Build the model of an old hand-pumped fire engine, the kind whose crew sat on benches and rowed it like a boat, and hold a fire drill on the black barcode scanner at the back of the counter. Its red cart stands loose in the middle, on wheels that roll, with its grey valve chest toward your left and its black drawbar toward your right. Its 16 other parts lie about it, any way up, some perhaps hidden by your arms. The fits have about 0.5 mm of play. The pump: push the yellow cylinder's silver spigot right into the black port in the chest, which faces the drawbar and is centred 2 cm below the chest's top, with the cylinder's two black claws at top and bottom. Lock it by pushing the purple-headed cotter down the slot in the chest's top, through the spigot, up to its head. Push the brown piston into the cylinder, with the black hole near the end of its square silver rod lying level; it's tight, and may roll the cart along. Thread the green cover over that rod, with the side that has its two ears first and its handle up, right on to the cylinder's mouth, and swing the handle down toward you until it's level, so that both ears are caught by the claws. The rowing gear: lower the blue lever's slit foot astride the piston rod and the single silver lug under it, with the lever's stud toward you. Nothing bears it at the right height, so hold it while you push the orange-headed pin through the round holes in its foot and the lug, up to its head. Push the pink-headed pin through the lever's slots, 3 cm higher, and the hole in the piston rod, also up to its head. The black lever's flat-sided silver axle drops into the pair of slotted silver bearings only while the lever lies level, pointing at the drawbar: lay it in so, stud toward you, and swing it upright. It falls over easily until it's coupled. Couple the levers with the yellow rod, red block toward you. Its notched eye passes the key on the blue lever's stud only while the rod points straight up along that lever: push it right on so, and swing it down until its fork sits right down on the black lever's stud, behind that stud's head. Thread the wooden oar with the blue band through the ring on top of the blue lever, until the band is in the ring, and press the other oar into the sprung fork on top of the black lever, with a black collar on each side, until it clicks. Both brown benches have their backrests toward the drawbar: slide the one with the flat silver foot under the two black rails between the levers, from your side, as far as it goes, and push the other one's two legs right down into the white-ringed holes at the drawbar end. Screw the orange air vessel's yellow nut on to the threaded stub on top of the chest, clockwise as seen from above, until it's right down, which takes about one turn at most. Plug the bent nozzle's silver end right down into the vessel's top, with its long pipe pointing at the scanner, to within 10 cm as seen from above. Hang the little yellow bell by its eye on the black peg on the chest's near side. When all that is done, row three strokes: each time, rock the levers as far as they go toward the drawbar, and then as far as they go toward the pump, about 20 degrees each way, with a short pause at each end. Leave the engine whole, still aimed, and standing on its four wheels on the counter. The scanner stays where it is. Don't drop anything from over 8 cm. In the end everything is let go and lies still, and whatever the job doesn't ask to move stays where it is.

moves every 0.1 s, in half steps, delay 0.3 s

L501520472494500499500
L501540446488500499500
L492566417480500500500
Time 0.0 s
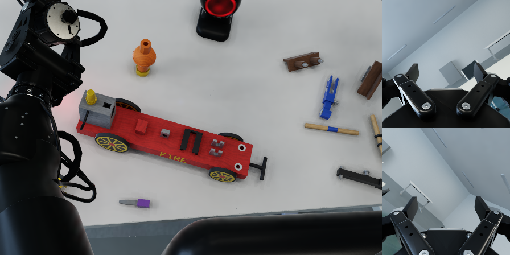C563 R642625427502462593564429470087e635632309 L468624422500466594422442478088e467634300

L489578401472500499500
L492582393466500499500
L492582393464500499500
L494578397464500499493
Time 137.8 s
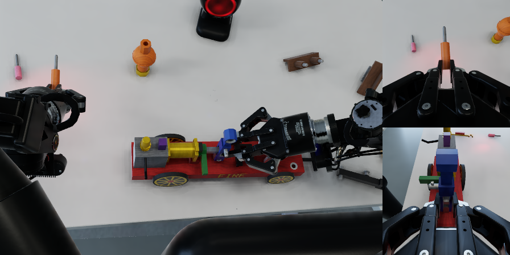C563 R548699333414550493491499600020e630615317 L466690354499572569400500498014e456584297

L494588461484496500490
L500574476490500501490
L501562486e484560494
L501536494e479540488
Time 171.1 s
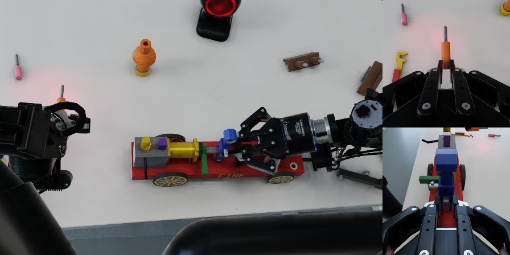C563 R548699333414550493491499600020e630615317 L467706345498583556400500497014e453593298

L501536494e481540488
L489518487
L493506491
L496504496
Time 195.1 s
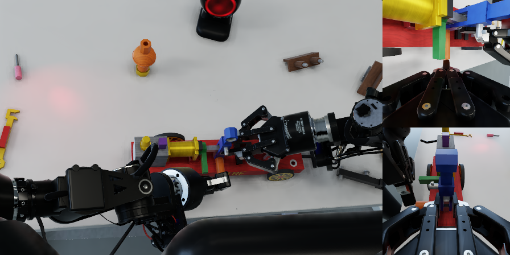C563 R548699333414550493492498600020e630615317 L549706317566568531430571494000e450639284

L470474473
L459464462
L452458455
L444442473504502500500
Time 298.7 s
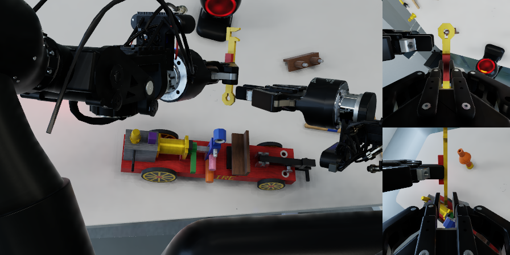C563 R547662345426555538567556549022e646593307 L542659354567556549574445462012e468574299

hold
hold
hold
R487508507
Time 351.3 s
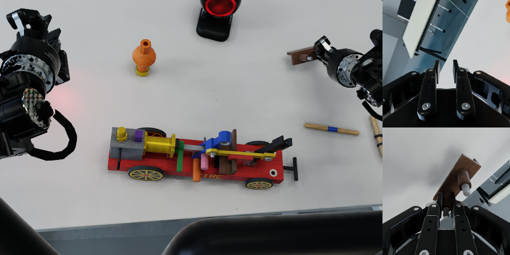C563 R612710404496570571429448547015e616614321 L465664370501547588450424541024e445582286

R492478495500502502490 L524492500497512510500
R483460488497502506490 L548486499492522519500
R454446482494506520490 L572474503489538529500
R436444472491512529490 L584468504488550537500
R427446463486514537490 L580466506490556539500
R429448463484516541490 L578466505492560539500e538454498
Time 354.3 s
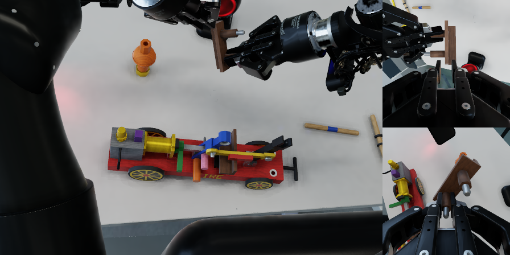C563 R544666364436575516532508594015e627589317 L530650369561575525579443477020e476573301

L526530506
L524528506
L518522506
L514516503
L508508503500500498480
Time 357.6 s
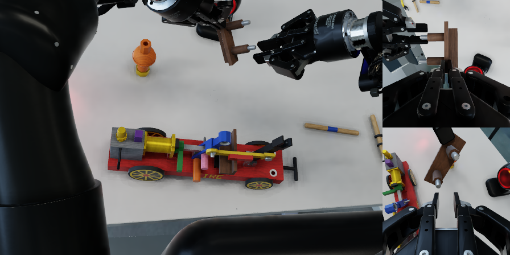C563 R559660365439575527536496593025e638584310 L537650371566571526575435487007e478575302

R596504527540518480500e546516464 L520424476475468465494
R598508525540520478500e539524472 L527432468473468463494
R602514522536522477500 L536446457469470463494
R600516522534520477500 L543456452470470461494
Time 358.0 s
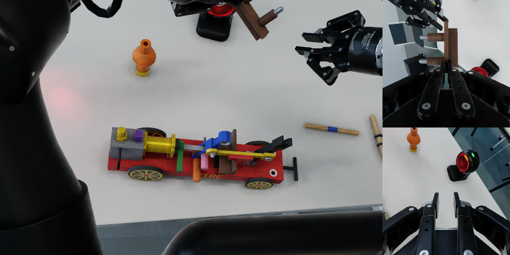C563 R580660373454569557543462582025e649583301 L540632369574558533556419517007e474566295

R592514521528518481500 L547468446468472459494
R587518518522516484500 L548476444466476459494
R575514517515512487500 L550486444462478458494
R565514514511508489500 L550490444460478456494
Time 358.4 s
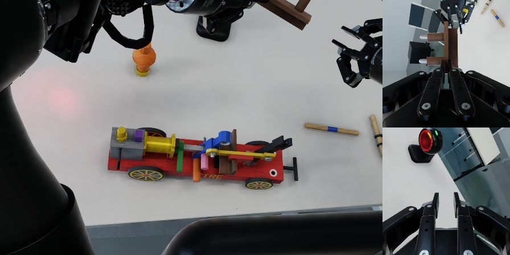C563 R600661379474555580545434560025e654587297 L548622361580544540524415546007e471561289

R537506508507504495500e515518487 L550500444458480456494
R516506500e513516489 L547508446456482458494
R508508497 L545518446454484457494
R506508497 L548526444454486457494
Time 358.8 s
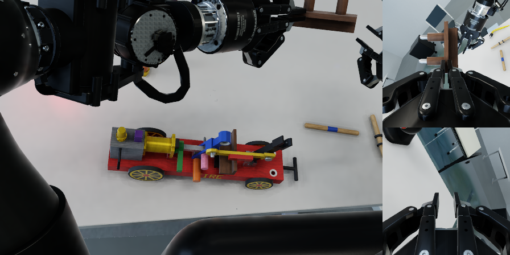C563 R612662383483547587542424549025e656590296 L557618352584531544493425566007e469560287

L545538446450488457494
L545544446448492459494
L539554453445492461494
L536560457446494459494
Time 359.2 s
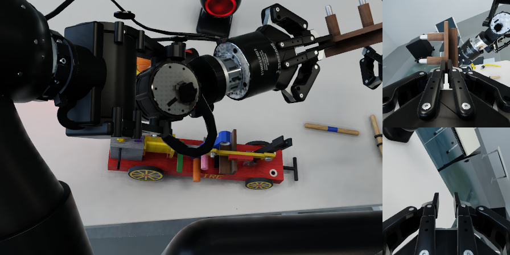C563 R614663383484547587543424548025e657592295 L568619341586516548461461583007e470567294

Re509512493 L532570461445494461494
Re509514493 L529576465443496462494
R506506497 L523580474441496462494
L518582478443496462494
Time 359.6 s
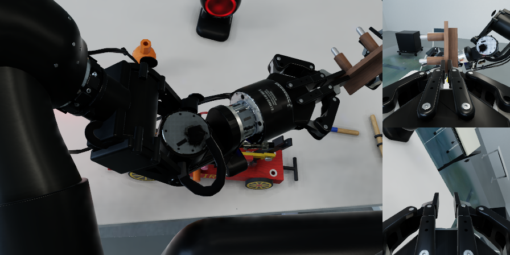C563 R614663383484546587542423548025e658592295 L576628332587507548451506587007e474582304

R498494504 L514586483443496464494e467662489
R498496502 L509586485443498464494e457664466
L501594494439496466494
L498596496441496468494
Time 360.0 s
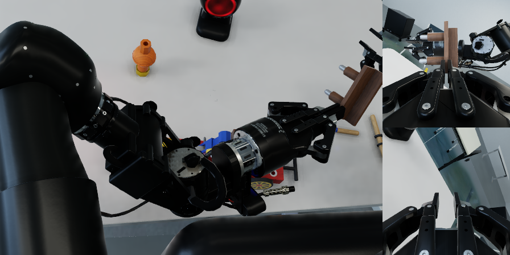C563 R614663383485547587542424549025e658593294 L581642327588502548458550575007e474607309

L501590494447498471494
Re507512493 L503590492450498473494
Re507514493 L503582492456498478494
R504506498 L503576492462498480494
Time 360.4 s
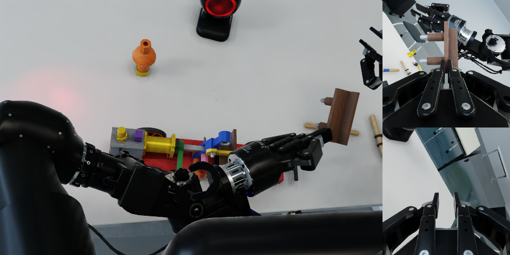C563 R614663383485547587543424548025e659593294 L582659325588500547474584548007e469633301

L501570494465498483494e510562441
R498496502 L499572492467498483494e512560437
R498496502 L493572493471498485494
L488570495473498487494
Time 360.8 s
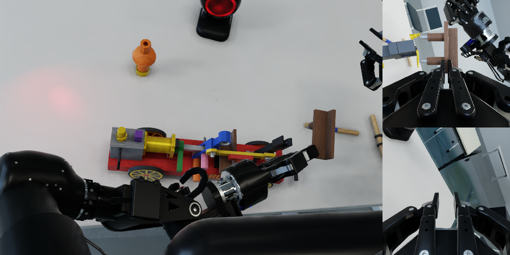C563 R614664382485547587542424549025e659595293 L583674324588500547489597521007e470648291

L476560500483498492494
L466558499492498497494e498528454
Re507512495 L462550502e494524453
Re507512495 L458546502
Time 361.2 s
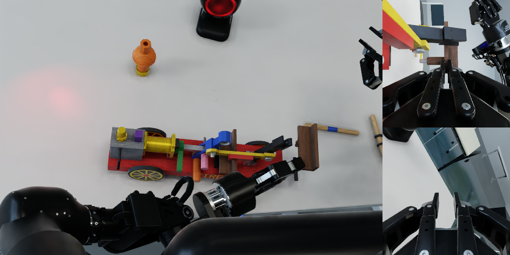C563 R614663383484547587543424549025e660595293 L581687323588500547499600503007e472656282

R504506496 L474526502
L490512501
R498494504
R498496502
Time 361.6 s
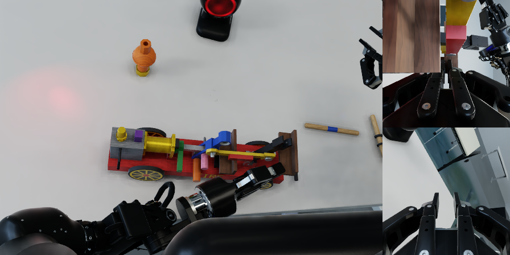C563 R614663383485547587542424549025e660596292 L575696323588500547499600501007e471659276

hold
hold
hold
hold
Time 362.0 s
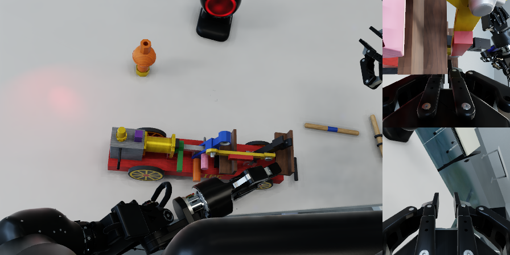C563 R614663383484547587543424548025e660596292 L574697324588501548499600501007e471659276

hold
L496500500
L494500501498496500494
L496502502
L498504500e500510478
L498506500e502512476
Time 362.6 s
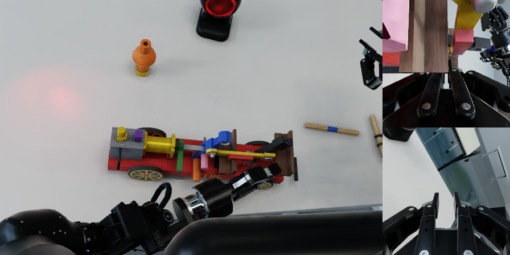C563 R614663383485547587543424548025e660596292 L574697323588500548499600500007e471660275

L498510500
L500510498
L500506500
L500506500
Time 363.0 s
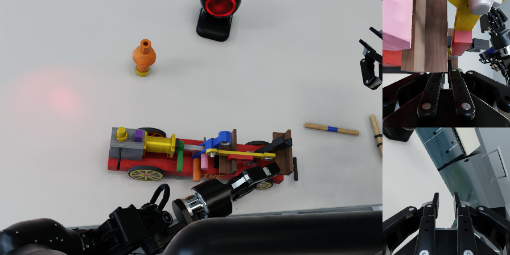C563 R614663383485547587543424548025e660596292 L574696324587500549500600500007e471661272

L500506500
L500508498e506508482
L500510498e508510481
L500514500
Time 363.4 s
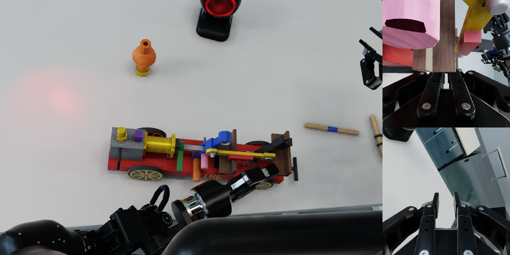C563 R614663383485547587543424548025e660596292 L574698324587501549499600500007e471661272

L500516500
L498514500
L500512500
L500508500
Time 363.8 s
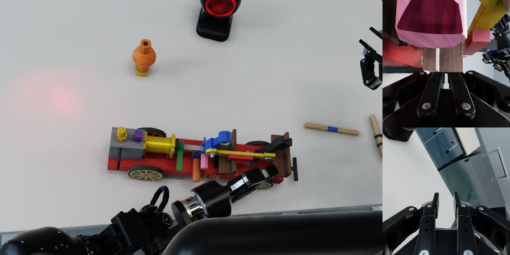C563 R614663383485547587543424548025e660596292 L574700324587500549500600500007e473663269

L500506500e505506486
L498506498e503506486
L498504498
hold
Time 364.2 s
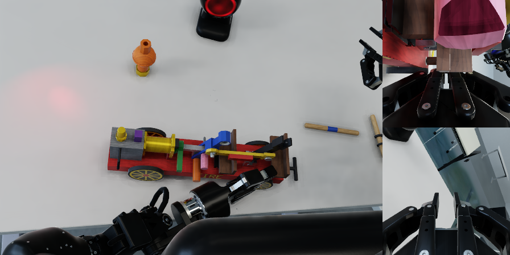C563 R614663383485547587543424548026e660596292 L574701324587500549500600500007e474663269

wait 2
R509524485490500495500 L500502500500500500514
R517548469481498490500 L500502500500500500509
R524566458467496483500 L500502500500500500506
R526572454460494480500
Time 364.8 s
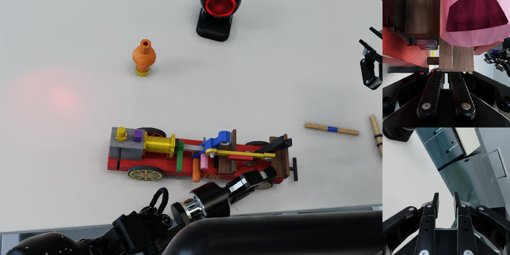C563 R614664382485548586542424549026e660596292 L574702323587500549500600500007e475664268

R528566458456492478505
R528564458454490478505
R524562462454488480506 L485492491
R522564462454488482500 L467486483
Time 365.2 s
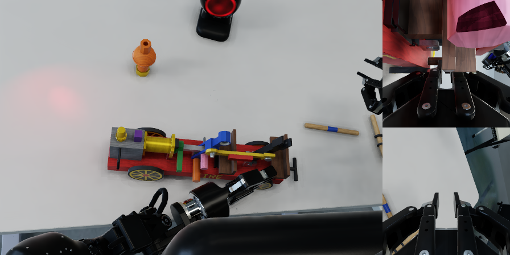C563 R618677374488567573533433567026e660595292 L574702324587501549499600500015e475664268

R522566462458486482500 L454486480501504506500e446490473
R522566462459486484500 L450484477505508509500e442484474
R517566469469490489500 L453482483507510511500
R512566479477492492500 L461486486509514515500
